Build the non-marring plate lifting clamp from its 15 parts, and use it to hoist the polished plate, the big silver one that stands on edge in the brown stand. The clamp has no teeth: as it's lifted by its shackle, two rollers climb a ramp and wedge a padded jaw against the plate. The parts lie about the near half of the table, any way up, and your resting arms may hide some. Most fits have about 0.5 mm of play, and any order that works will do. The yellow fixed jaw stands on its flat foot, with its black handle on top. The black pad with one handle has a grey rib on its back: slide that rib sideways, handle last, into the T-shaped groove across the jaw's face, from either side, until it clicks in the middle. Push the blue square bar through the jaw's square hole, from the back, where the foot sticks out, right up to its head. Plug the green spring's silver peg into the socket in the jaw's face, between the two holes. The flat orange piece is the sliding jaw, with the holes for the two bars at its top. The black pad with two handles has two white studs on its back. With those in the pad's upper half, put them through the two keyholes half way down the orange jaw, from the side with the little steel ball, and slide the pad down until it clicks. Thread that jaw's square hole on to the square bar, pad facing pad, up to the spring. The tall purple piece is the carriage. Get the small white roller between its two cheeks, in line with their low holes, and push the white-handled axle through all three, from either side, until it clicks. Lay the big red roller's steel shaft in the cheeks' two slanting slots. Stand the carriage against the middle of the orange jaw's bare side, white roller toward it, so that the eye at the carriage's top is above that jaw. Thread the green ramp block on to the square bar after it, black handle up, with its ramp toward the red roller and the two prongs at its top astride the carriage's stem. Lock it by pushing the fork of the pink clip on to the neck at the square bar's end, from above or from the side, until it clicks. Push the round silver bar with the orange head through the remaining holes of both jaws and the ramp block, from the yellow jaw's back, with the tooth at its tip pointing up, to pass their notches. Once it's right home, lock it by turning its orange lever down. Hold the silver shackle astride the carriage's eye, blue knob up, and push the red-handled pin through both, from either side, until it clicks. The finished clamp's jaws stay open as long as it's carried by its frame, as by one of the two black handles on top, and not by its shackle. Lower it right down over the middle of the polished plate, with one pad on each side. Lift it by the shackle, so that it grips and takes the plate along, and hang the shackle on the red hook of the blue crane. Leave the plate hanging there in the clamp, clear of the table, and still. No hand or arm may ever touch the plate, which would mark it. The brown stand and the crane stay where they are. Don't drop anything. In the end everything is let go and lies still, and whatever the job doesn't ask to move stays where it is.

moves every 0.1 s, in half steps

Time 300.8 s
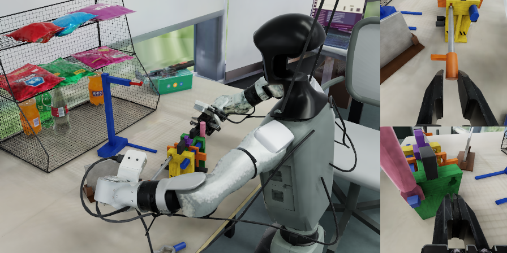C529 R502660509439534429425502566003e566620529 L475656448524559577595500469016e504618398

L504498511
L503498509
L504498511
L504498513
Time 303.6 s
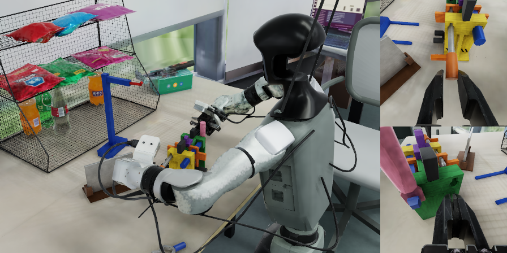C529 R502660509439534429425502566003e566620529 L482655464524560577595500470016e502618400

L508500517
L506500515
L508500517
L508500517
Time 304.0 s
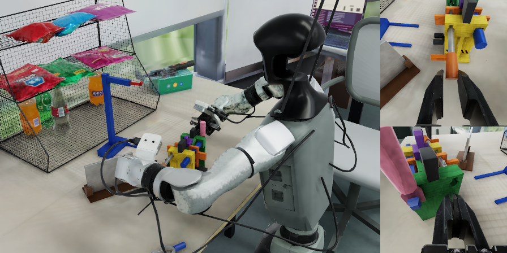C529 R502660509439534429425502566003e566620529 L482655466524560577595500470016e502618401

L508500517
L508500517
L506500515
L508500515
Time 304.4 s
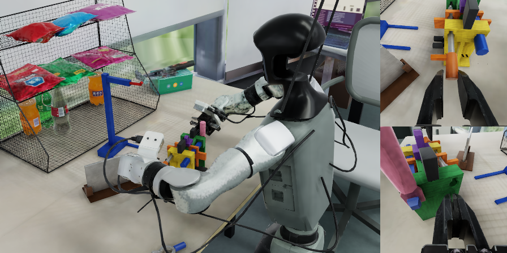C529 R502660509439534429425502566003e566620529 L483655469524560577595500470016e501619402

L508500515
L508500517
L508500517
L506500517
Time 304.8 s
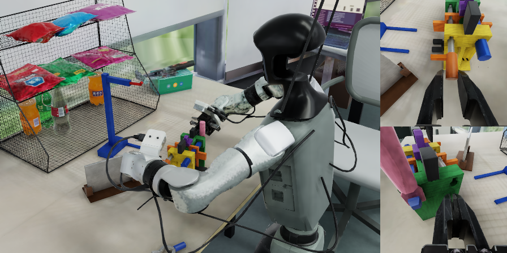C529 R502660509438534429425502566003e566620529 L485655471524560577595500470016e501619403

L506500515
L506498515
L506498517
L506498515
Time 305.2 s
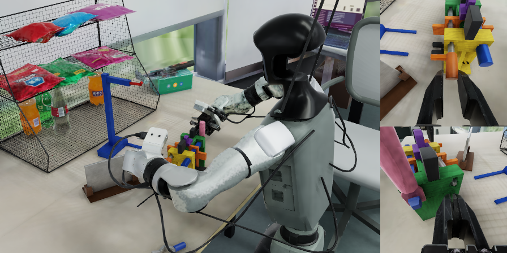C529 R502660509438534429425502566003e566620529 L486655474524560576595500470016e500620404

L506498515
L506500513
L506500515
L506500515
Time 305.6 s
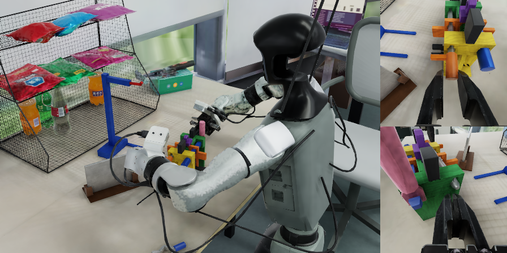C529 R502660509438534429425502566003e566620529 L486656475524560576595500470016e500620405

L504498511
L503498507
L501498504
L501500504
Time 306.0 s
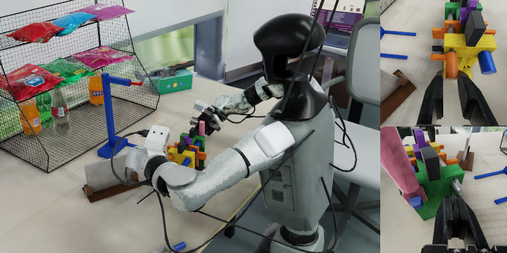C529 R502660509438534429425502566003e566620529 L487656476524560576595500470016e499620405

hold
hold
hold
hold
L501498504
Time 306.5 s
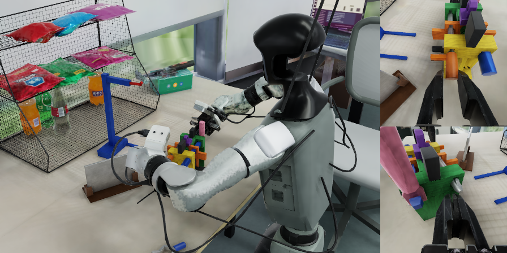C529 R502660509438534429425502566003e566620529 L487656476524560577595501470016e499621405

L503498507
L503498507
L503498507
L501498504
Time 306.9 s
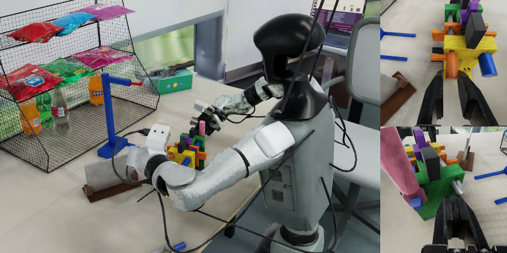C529 R502660509439534429425502566003e566620529 L487655477524560576595501470016e499621406

L502498502
hold
L500498498
L500498498500500500508
hold
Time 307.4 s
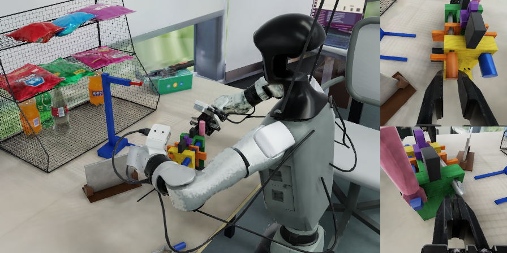C529 R502660509439534429425502566003e566620529 L487655477524560576595501470016e499621406

hold
hold
hold
L500498498500500498514
L500498500500500498506
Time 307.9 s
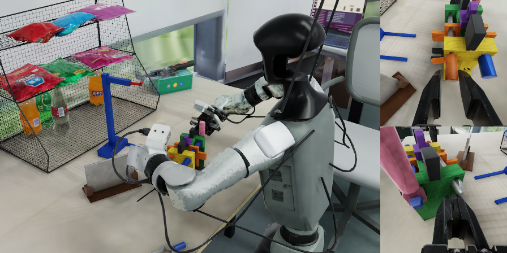C529 R502660509439534429425502566003e566620529 L487655477524560576595501470023e499621406

hold
hold
hold
hold
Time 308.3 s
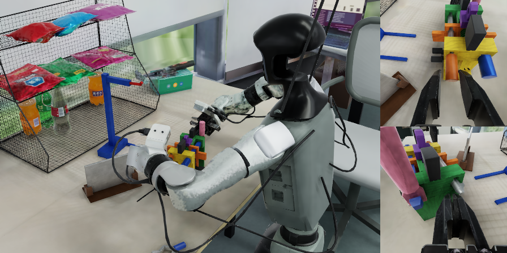C529 R502660509439534429425502566003e566620529 L487655477524560577595501470023e499621406

hold
L500500500508500515508
L500502500514500530508
L500500502520502543505
L497496506521502548500
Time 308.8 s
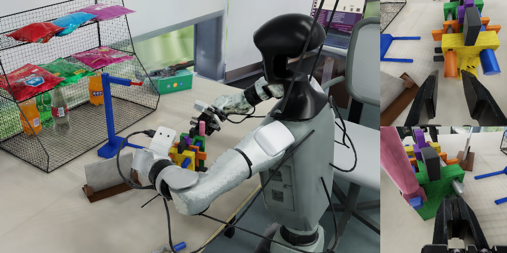C529 R502660509439534429425502566003e566620529 L487656477514557581594517471030e501621403

L499494506521502548500
L501494504521502548500
L501494504520504545500
L501494504520504545500
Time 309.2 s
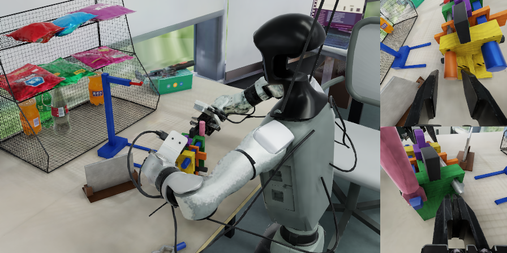C529 R502660509439534429425502566003e566620529 L487656477500550587586545474030e504621399

L499496504520504545500
L500498502519504547500
L502498502519504547500
L504498503520504545500
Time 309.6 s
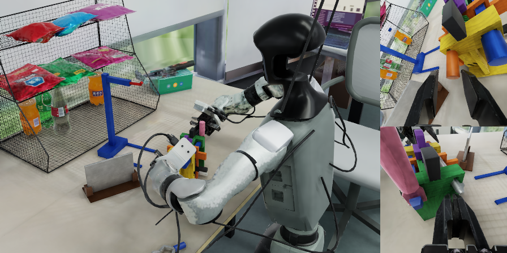C529 R502660509439534429425502566003e566620529 L486656477489538592570569480030e505622397

L506498503520504545500
L506498503520506545500
L506500503518506545500
L506502503518506543500
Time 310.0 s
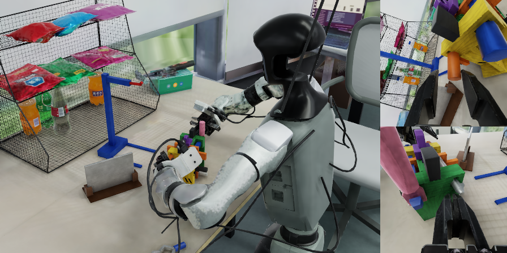C529 R502660509439534429425502566003e566620529 L485655478483525595551585487030e506624397

L504504501518504543500e512528498
L506504499516504543500
L504500499517504547500
L502498500517504547500
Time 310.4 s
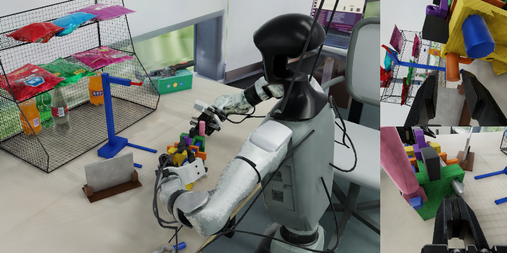C529 R502660509439534429425502566003e566620529 L486655478480508598523597497030e508629397

L502502500516504545500
L504504499516504545500
L506506499508504529500
L509508497502502512500
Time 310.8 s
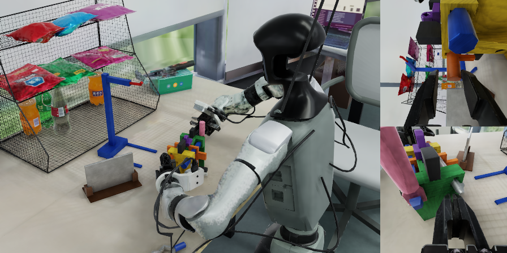C529 R502660509439534429425502566003e566620529 L485654478482495598500600505030e509632398

L509506497
L508506499
L510506499
L510506499
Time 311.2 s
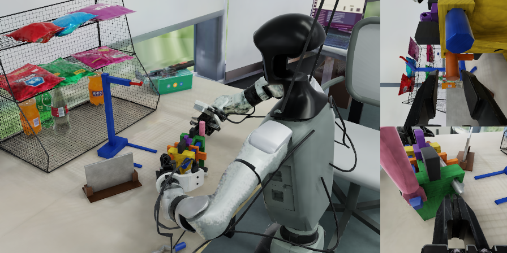C529 R502660509439534429425502566003e566620529 L485655478481495598500600505030e509632398

L508504501
L506502501
hold
hold
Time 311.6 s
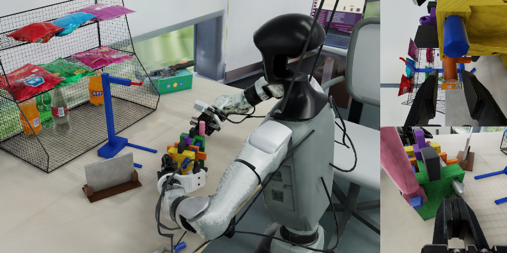C529 R502660509439534429425502566003e567620529 L486655478482495598500600505030e509631397

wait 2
R511490520 L504500474
R522480540500504498500 L507500451
R515478561499520496540 L505490442491500495500
R504482567495534493540 L499476451485500490500
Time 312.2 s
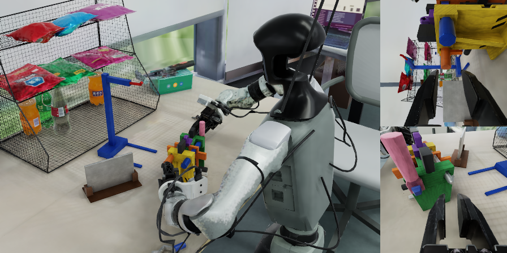C529 R505658516435536433429503570026e570618530 L487656470481500598502600500030e511626394

R498488554489542492538 L495476465477500480528
R499492546483544491519 L492482474471498476528
R503496537479544491507 L490492474468498473516
R505500531477542491500 L490498472466498471500
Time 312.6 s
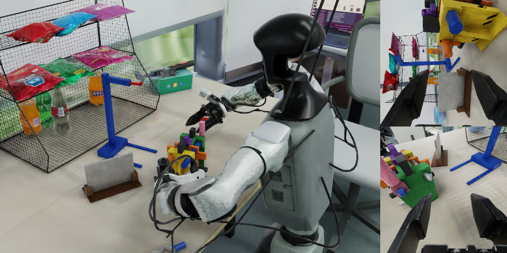C529 R505656524422535448450513585054e575615531 L486653464482521596515597481057e510614391

R507500531479544491500 L491502466466498471500
R506500529479542491500 L489504462466498473500
R508502529477542489500 L490510458466498473500
R508502529477542489500 L492514456466498473500
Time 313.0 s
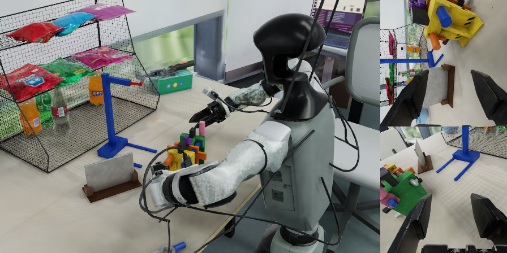C529 R505656530412534466474525593054e579612531 L485655458488544589530587461057e510606392

R511504532478542487500 L495520451464496472500
R511506532480542487500e531498496 L496526447463496474500
R515508535480542485500e529498496 L500528443463494474500
R513504536482542485500 L501530441463494474500
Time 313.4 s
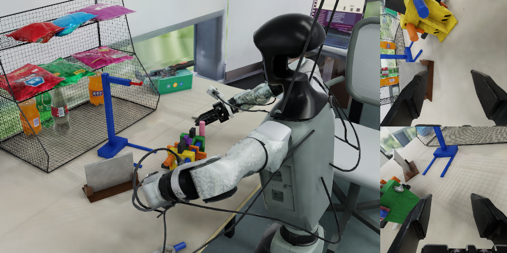C529 R507658534410539483498537593054e584612531 L486659451495561579542573446057e511604392

R512496542484540484500 L505526438461496474500
R522506546485542480500 L505524436461496474500
R528510557491540476500 L508514434461496476500
R531514563498538473500 L508508434461496478500
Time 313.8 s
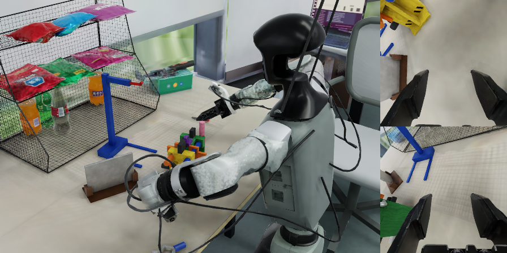C529 R511659543414550504528542586054e586610530 L488664439507580560553548430057e511602392

R532512573508528473500 L507500436465498479500
R534510582518522472500 L507494440466498481500
R530512567518514476500 L503492452474498486500
R533516562521510479500 L503490454473498488500
